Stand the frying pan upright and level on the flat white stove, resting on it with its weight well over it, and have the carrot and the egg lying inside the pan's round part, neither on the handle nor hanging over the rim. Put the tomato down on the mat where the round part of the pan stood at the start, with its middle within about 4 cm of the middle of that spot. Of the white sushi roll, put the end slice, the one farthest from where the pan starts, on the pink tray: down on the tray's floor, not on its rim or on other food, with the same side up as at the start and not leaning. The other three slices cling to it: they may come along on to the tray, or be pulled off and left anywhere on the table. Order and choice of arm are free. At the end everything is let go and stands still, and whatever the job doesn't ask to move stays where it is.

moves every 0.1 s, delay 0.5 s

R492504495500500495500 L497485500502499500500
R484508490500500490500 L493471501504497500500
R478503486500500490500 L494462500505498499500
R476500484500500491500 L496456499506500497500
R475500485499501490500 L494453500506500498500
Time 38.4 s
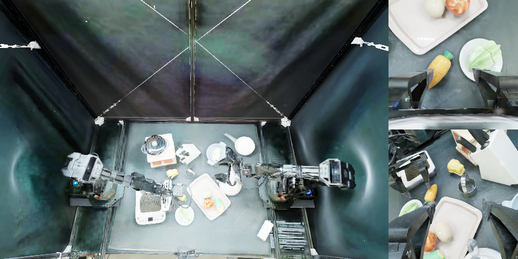C564 R522770326412546513530533589063 L480802294557582488502513599063

R475499485499501490500 L493453500506499498500
R475499484499502490500 L487455499505501498500
R474500483499502490500 L481458498504503499500
R475499484499502490500 L479461498503504500500
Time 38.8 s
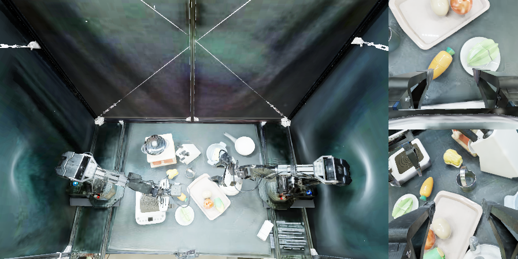C564 R517775323420558514536528589063 L476794295554584495497508600063

R475499484499503490500 L474467496502506501500
R475499483499503489500 L469472496501509501500
R475499483499502490500 L467477495500510502500
R476499483498503490500 L463483496500510503500
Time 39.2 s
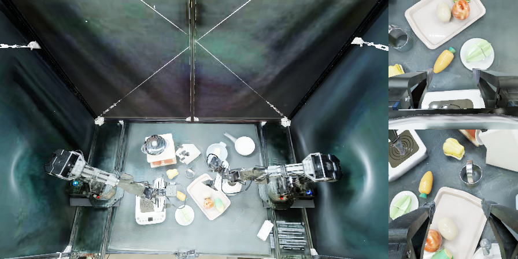C564 R510778318430570516543523588063 L471781295553585500497501600063

R475500483498503489500 L461486496500511504500
R475499483498503490500 L461488495500511504500
R476499482497502490500 L461489495501511504500
R476499482496502490500 L460489495501512504500
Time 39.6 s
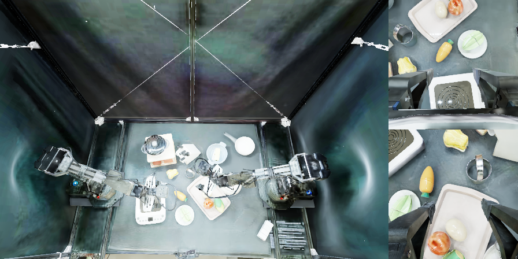C564 R504782314444581518549516585063 L460772294551586497507499600063

R476498483496503491500 L461490495501512504500
R476499482496503491500 L461490496501511505500
R476500482496502490500 L460490495502512505500
R477499482495502491500 L461490495502512505500
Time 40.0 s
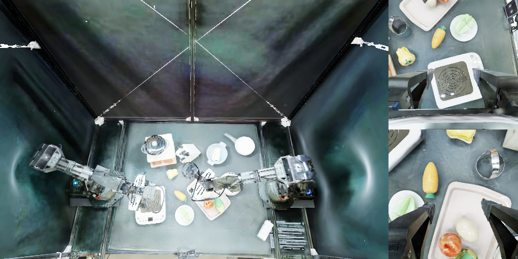C564 R497786310459589518556509583063 L446767292546588491519500598063

R479499484495501492500 L465491496501511504500
R482497486495501493500 L471493497501509504500
R485495489495501494500 L477494497501507503500
R487492491496501496500 L482495497501506502500
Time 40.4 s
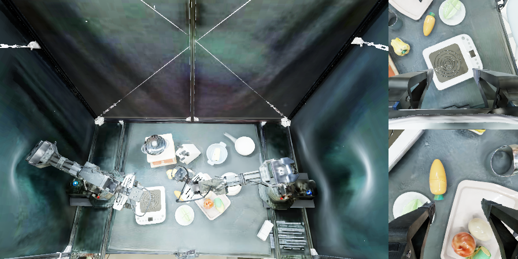C564 R490791305474596515560504580063 L432763291540591487533499595063

R488491493497501498500 L486496497501505502500
R490489497 L493496498501503501500
R491489498498501500500 L498497499
R491490497497501499500 L501496498
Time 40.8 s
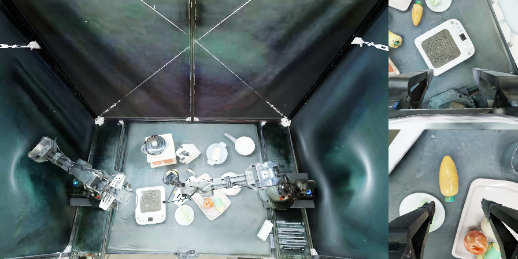C564 R486795301488599509562500579063 L421761290535592484543500590063

R490491497496500498500 L502497498
R490491497496500498500 L502497498
R490490497496501497500 L502497498
R491489497496501498500 L503496499
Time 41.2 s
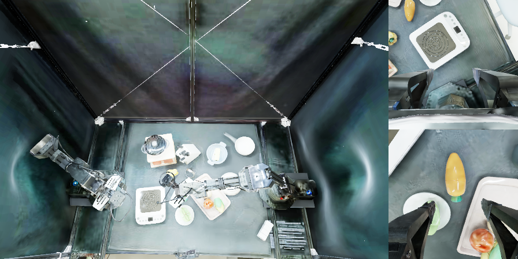C564 R484797299494600507563498578063 L417760290532593483547500588063

R492487497 L503497499
R494486498499500503500 L502497498
R494484499500500504500 L502496498
R494484499500500504500 L502496498
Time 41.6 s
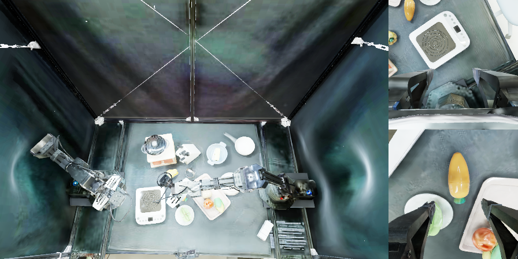C564 R483800298502600502563497578063 L417760290532593483547500588063

R494484499500500504500 L502496498
R494484499500500504500 L502497499
R494483499500500504500 L502497499
R494484499500500504500 L502497498
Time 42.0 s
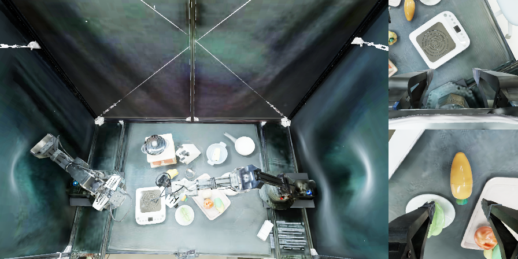C564 R482800298505600500563497577063 L417760290532593483547500588063

R494484499500500504500 L503497498
R494484499500500504500 L502497498
R494483499500500504500 L503497498
R494483499500500504500 L503497498
R494484499500500504500 L502497499
R494484499500500505500 L503497498
R494484499500500505500 L503497498
R495484499500500504500 L502497498
R496484499500500504500 L502497498
R496484499500500504500 L502497498
R496484499500500504500 L503497498
R496484499500500503500 L503497498
R496484499500500503500 L503497498
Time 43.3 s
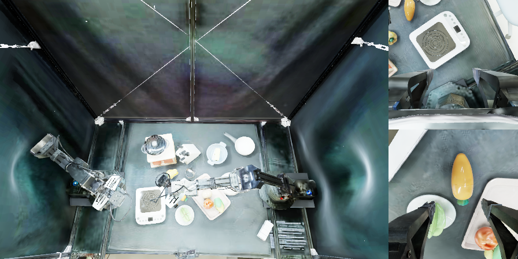C564 R482800298505600500563497577063 L417760290532593483547500588063

R496484499500500504500 L503497498
R495484499500500504500 L503497498
R495485499500500504500 L502498499
R496484499500500504500
R496484499500500504500
R496485500500500503500
R497491505500497503484
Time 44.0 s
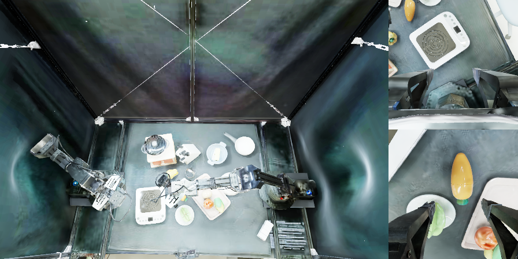C564 R482800298505600500563497577063 L417760289533593483547500588063

R498498510500495504484
R498505510500496504491
R499508507500498503500
R498506503
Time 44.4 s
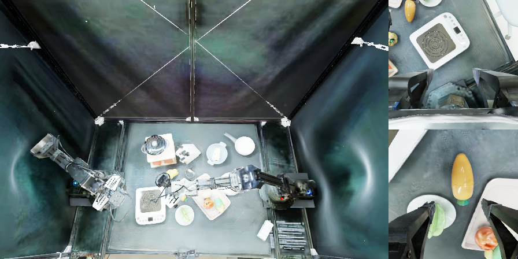C564 R482800298505600500563497577063 L417760289533593483547500588063

R498504501
R499503500
R499503500
R500504500
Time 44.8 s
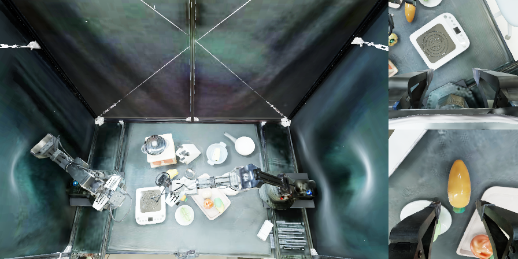C564 R482805300503600500560498580048 L417760289533593483547500588063

R500504500
R499505500
R499504500
hold
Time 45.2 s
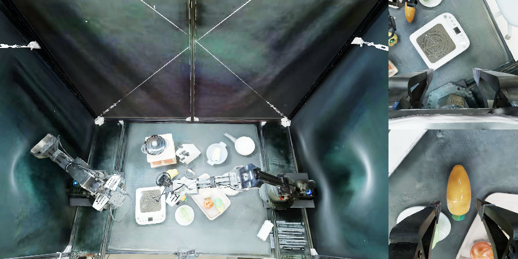C564 R482808301502600500559499581048 L417760289533593483547500588063

hold
R499496500
R499496500
R499496500
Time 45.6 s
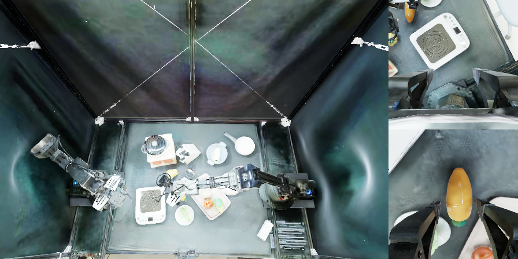C564 R482811301502600500559499581048 L417760289533593483547500588063

R499496500
R499496500
R500496500
R499496500
R499496500
R499495500
R499495500
R499495500
R499495500
R499496500
R499496500
R499496500
R498494500
R498495500
R498495500
R499496500
R498495500
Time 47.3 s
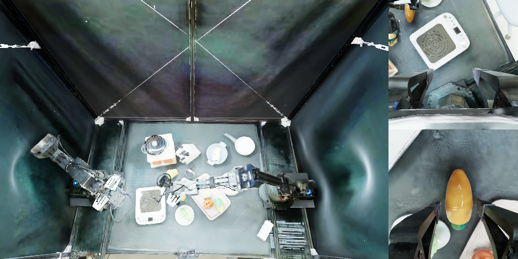C564 R482812301502600500559499581048 L417760289533593483547500588063

R498495500
R498495500
R498495500
R499496500500500501495
R499496500500500501495
R498495500500500501492
R498495500500500501492
R499496500500500501492
R498495499500500501492
R498495500500500501492
R498496499500500501492
R498496499500500501495
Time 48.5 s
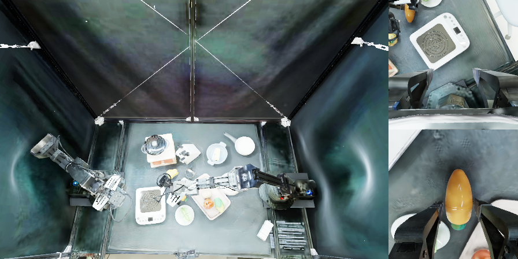C564 R482812301502600500559499581038 L417760289533593483547500588063

R498496499500500501506
R498482499
R498468499
R498447500
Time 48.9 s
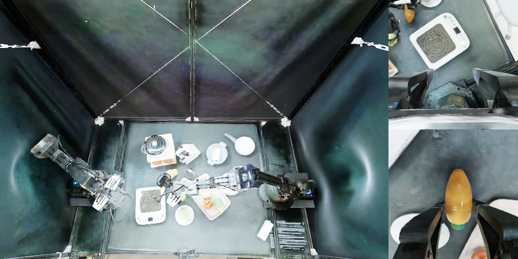C564 R482812301503600500559498581034 L417760289533593483547500588063

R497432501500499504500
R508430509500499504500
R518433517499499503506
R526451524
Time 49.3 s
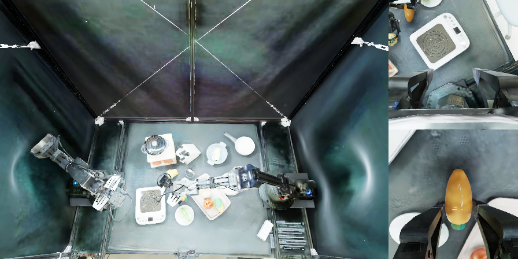C564 R483809301505600500559497581034 L417760289533593483547500588063

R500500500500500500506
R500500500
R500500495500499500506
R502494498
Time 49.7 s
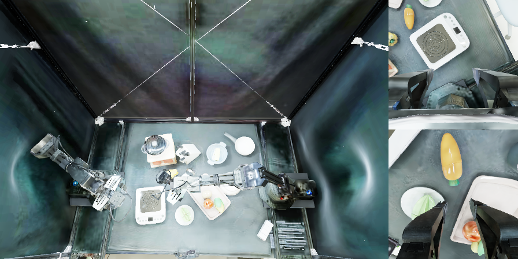C564 R486788303502600500557499582029 L417760289533593483547500588063

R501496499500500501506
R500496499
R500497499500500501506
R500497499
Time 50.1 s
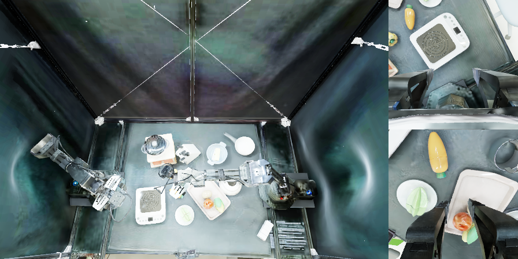C564 R488785306502600500558498582025 L417760289533593483547500588063

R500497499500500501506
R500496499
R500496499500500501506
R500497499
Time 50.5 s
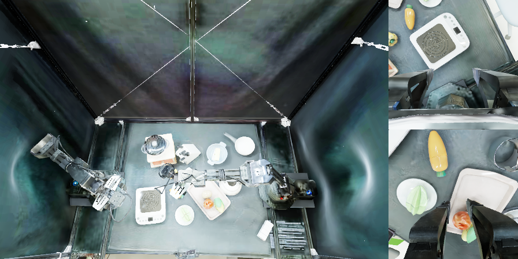C564 R488784306502600500558499582020 L417760289533593483547500588063

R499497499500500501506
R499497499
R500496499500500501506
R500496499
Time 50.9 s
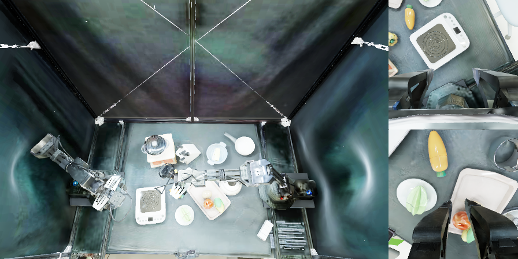C564 R488784306502600500558499582016 L417760289533593483547500588063

R499497499500500501506
R500498499
R500498499500500500506
R500498499
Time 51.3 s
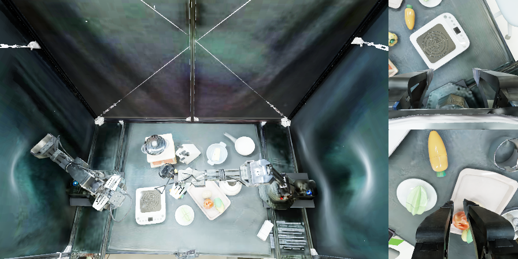C564 R488784306502600500558499582011 L417760289533593483547500588063

R500498499500500500506
R499498499
R499498499500500501506
R499498499
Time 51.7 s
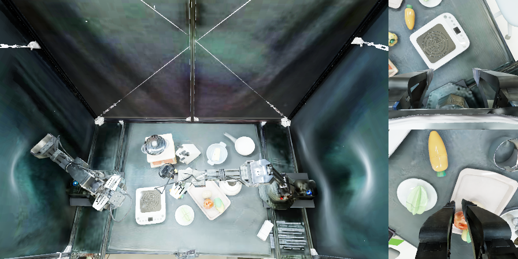C564 R488784306502600500558499582007 L417760289533593483547500588063

R499497499499500501506
R500499499
R500498499500500500506
R500498498
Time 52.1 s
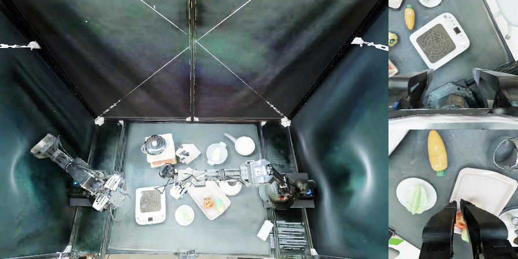C564 R488784306502600500558498582003 L417760289533593483547500588063

R500498499
R499498499
R499498499
R493502498500500501540
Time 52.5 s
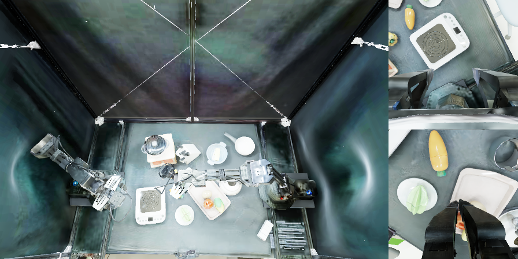C564 R488784306502600500557499582000 L417760289533593483547500588063

R487506497500500501540
R479512496500500501540
R477520495499500499522
R477526494499497499509
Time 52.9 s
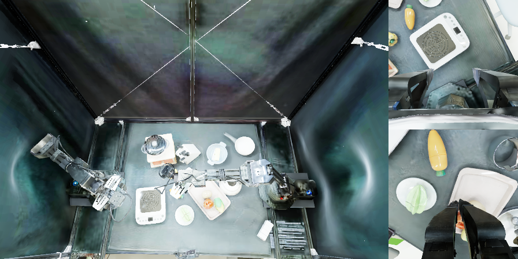C564 R489784306502600500557498582000 L417760289533593483547500588063

R478529493499494500500
R482532494500492500500
R486533493500491501500
R490523494499494501500
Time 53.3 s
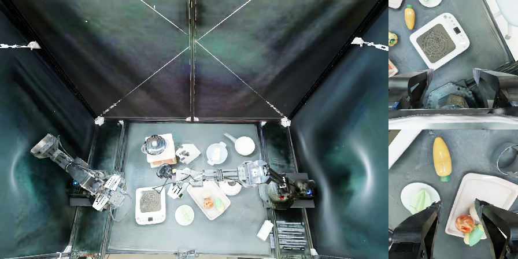C564 R483786306501600500557499582051 L417760289533593483547500588063

R494522495499497500500
R497523496
R498523496
R500522496
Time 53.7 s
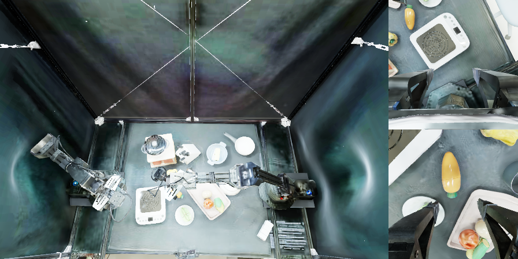C564 R478796305501600500551499586053 L417760289533593483547500588063

R501521497
R502519497
R502518497
R503518497
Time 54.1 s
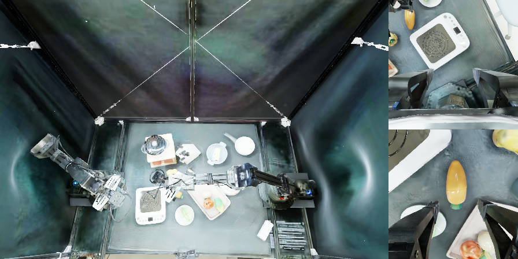C564 R476801305499600500549501587053 L417760289533593483547500588063

R503517497
R503517497
R502513497
R503511497
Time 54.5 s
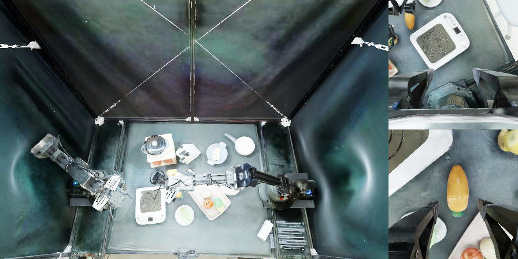C564 R475804305499600500549501587053 L417760289533593483547500588063

R503510497
R502509497
R502509497
R502509497
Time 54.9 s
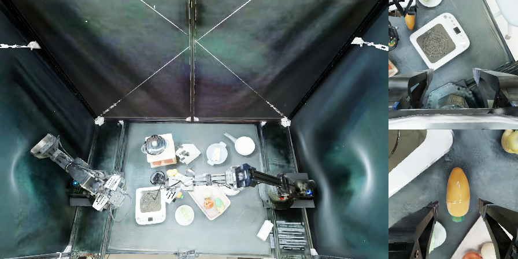C564 R475807305499600500549501587053 L417760289533593483547500588063

R503508497
R502508497
R502508497
R502508497
R502508497
R502508497
R502508497
R502508497
R502506497
R501503497
R501502498
R501502498
R501502499
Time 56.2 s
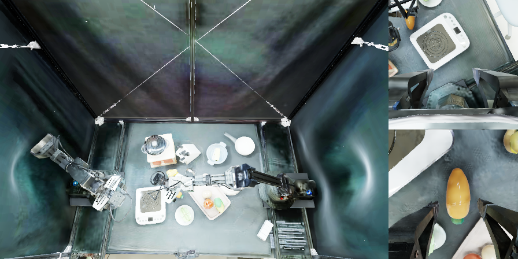C564 R476809305500600499549500587053 L417760289533593483547500588063

R501502499
R501502499
R501502499
hold
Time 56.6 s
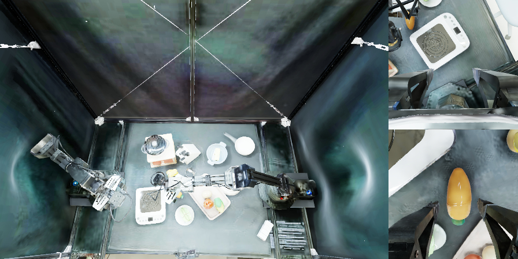C564 R476809304501600499549500587053 L417760289533593483547500588063

R501502499
R501502499
R500504499
R500506499
R501506499
R501505500
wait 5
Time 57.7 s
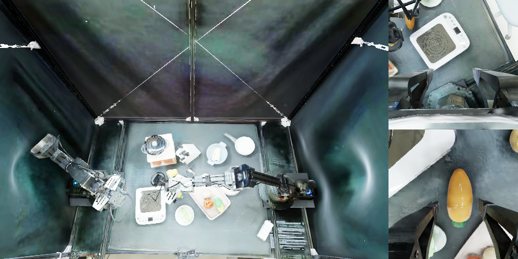C564 R476810304501600499549500587053 L417760289533593483547500588063

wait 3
R500500500500500500494
R500500501501500500494
R500499500500500500489
R500499500500500501489
R500500500500500500489
R500499500500500500489
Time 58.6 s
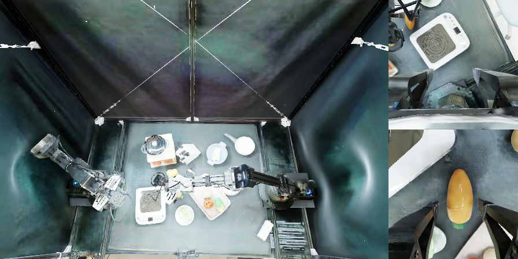C564 R476811304501600499549500587051 L417760289533593483547500588063

R500498500500500500489
R499497500500500501489
R499497500500500501489
R499498500500500501494
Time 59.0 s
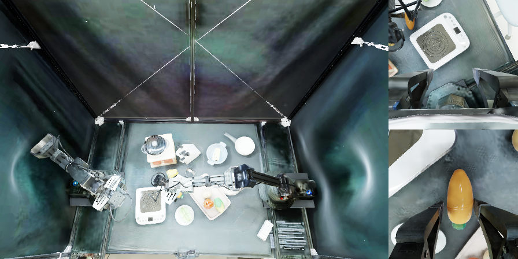C564 R476811304501600499549500587036 L417760289533593483547500588063

R499498500500500501494
R499484500500500501494
R499471500500500501504
R501450501
